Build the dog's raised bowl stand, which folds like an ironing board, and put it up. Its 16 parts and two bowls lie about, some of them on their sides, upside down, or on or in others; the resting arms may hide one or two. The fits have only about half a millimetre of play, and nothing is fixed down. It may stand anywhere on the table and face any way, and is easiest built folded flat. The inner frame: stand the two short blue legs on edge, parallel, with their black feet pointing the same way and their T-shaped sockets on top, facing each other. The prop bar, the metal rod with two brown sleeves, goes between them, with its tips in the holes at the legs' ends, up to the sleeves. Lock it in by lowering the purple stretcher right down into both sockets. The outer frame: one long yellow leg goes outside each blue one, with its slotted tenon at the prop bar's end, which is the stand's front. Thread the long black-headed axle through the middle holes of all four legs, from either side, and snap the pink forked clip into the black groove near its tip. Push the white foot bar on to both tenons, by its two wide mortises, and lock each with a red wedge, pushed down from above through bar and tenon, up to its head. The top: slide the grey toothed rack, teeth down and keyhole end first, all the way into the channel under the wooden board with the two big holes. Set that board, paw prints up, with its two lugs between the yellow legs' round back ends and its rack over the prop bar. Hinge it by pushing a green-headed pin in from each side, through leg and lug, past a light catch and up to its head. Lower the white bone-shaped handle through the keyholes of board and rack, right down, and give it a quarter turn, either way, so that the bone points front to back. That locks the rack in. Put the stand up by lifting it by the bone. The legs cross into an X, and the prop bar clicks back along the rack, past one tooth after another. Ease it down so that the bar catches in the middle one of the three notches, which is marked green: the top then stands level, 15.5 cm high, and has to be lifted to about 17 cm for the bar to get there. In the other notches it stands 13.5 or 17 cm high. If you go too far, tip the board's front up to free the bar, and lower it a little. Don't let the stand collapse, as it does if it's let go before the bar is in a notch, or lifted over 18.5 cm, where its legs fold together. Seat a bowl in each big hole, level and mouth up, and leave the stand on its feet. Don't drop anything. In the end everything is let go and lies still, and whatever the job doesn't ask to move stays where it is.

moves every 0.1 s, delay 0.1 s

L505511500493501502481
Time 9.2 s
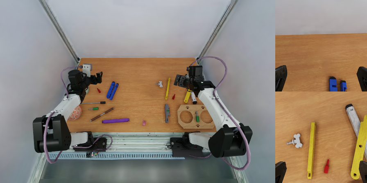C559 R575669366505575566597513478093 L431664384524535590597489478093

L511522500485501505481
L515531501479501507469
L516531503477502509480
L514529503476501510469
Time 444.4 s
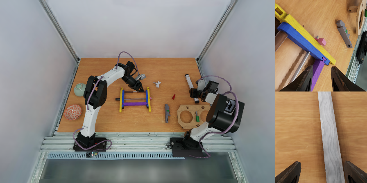C559 R609706369499575567600502500056 L511696362568566468542429444026

R504486508506499498500
R503487507506499498500
R503488506505499499500
R502490505504500499500
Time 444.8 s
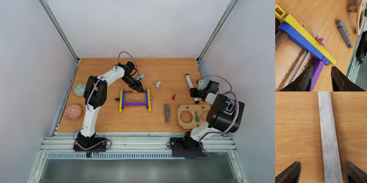C559 R609705370499573569600501501056 L511696362568566468542429444026

R501492503
R501493502
R500494501
R500495501
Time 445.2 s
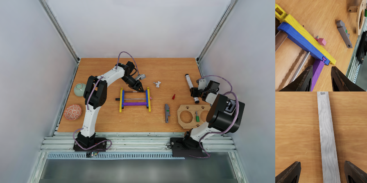C559 R610704371499571570600500501056 L511696362568566468542429444026

R500497501
hold
hold
hold
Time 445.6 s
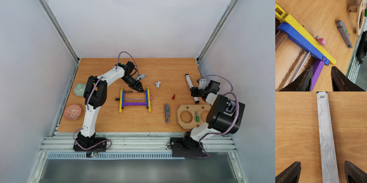C559 R610703371499570571600500502056 L511696362568566468542429444026

R503508510499497500500
R506514517499495500500
R507516520499494500500
R505518520499494500500
R503515517500495500500
R503513518501496499500
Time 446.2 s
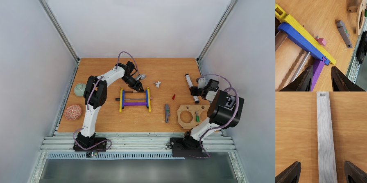C559 R611707375496572570600501505056 L511696362568566468542429444026

R502511517501496499500
R501511515501497499500
R501509513
R499509512
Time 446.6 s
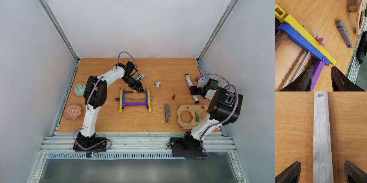C559 R612710379495571570600500506056 L511696362568566468542429444026

R498510513
R497511513
R497510512
R498508509
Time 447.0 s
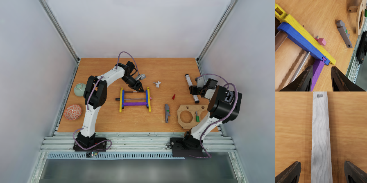C559 R612712380495571570600500507056 L511696362568566468542429444026

R499506507
R499505507
R499505506
R499505506
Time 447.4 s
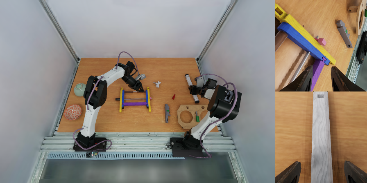C559 R612712381495571571600500507056 L511696362568566468542429444026

R499505504
R499504502
R499502501
hold
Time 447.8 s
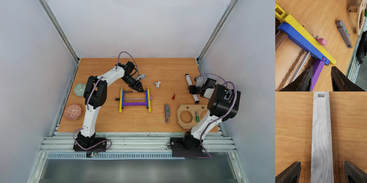C559 R612713382494571570600500508056 L511696362568566468542429444026

hold
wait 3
R500500499500500500460
R500500499500500500460
R500500499500500500460
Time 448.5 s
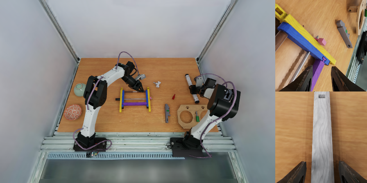C559 R611713382494571570600500508034 L511696362568566468542429444026

R500500499499500500476
R500500499499500500475
R500500499500500500475
R500489499 L486502505503500504500
R500478499 L471503511505500508500
R500477499 L471503511506501508500
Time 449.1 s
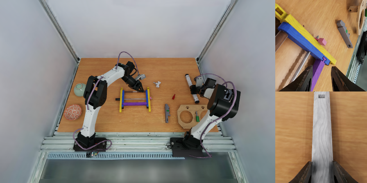C559 R611713382494571570600500508026 L510696362567567468543430443026

R492470502500497500490 L462502515508500510500
R484465506501494499490 L458500518510501512500
R477461509501491499490 L455499518512502513500
R469463512501487498490 L452497520513503514500
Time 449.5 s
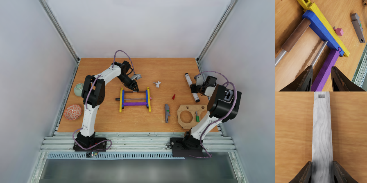C559 R609709383492573568599501511026 L500700365561574471550436441026

R465467512500485499490 L450494521514503514500
R462472513500482499490 L450491522515504515500
R471479507500486500490 L464487517513503511500
R469481505500486500490 L463485518514504511500
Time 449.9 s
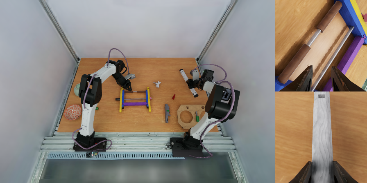C559 R599700390483572567597498526026 L485704370548584476557449436026

R466485503499485501490 L461484519515504511500
R459483506499482501490 L454484522516503513500
R466484505500485501490 L462483519513502510500
R465487504499485502490 L461484518513502511500
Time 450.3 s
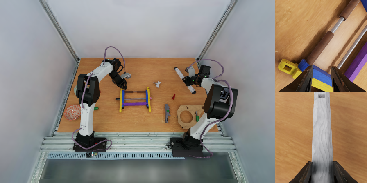C559 R591696392477573564593497537026 L476704374540590482560459431026

R463493500497484502490 L460486518513503513500
R456491501497482502490 L454487520514503514500
R464493500498485502490 L462485517512502511500
R462493498498484502490 L474484513510502508500
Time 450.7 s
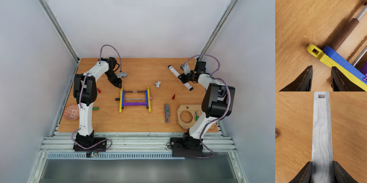C559 R579692395467573560586497552026 L464705378529595488563472427026

R461494498497484502490 L486484508508502505500
R455493500497482502490 L494485506507502503500
R461494499498485502490 L496484505507501502500
R460497497498485502490 L497484505506501501500
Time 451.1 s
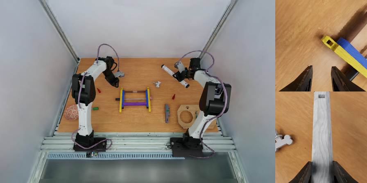C559 R570691397460574555579496562026 L461705379526596490563475426026

R461500497497485502490 L498485504506501501500
R455500500497483502490 L499491503503501500500
R460499499498485503490
R459501497498485503490 L499505500
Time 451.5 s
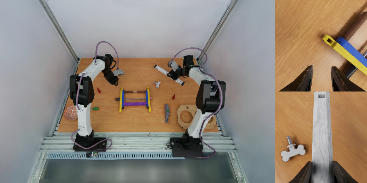C559 R556691399453574548568496573026 L460699380525597495562480424026

R460502497497484503490 L500505500
R455503500498483503490 L500505500
R461503499498485503490 L500505499
R460505494497484503490 L500505500
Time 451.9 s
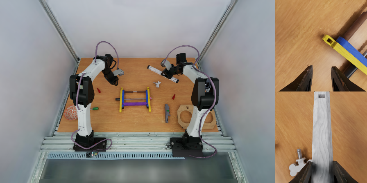C559 R545692401447574541557496582026 L460699380525597495562480424026

R460505494497484503490 L500505500
R455505497498482503490 L500504500
R462505494498485503490 L501504500
R461506490497484503490 L501504500
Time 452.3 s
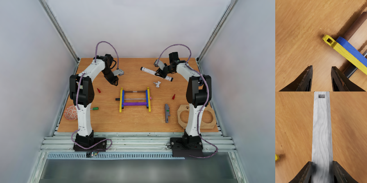C559 R533694402441574533545496589026 L460699380525597495562480424026

R461506488496484503490 L500504501
R456505491497482504490 L500502501
R463504489497485504490
R461506483496484504490 L501498502
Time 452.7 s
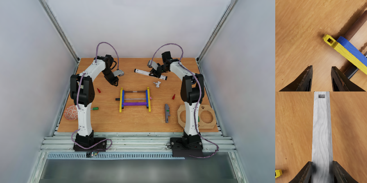C559 R523696403438574526534496594026 L460701380525597494562479425026

R462506481496484503490 L501497502
R457505483497482504490 L501497502
R464504484496485504490 L501498501
R464508478495485504490
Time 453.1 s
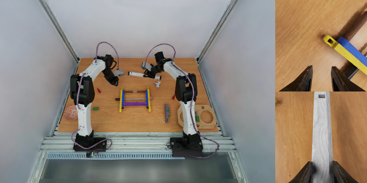C559 R509699401434573516518495598026 L460701381525597494562479424026

R465511475495484503490
R464511476495484504490
R468508478496485504490
R477512478495490503490
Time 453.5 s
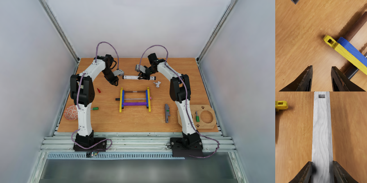C559 R501703398432573508507496600026 L460701381525597494562479424026

R487514481495494503490
R493514485495496503490
R495517486495497503490
R494516487495497503490
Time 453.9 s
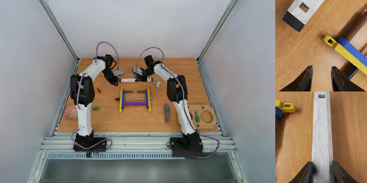C559 R496706395432573504502496600026 L460701381525597494562479424026

R493516487496497503490
R493515487496498503490
R493516486495498503490
R494514487495498503490
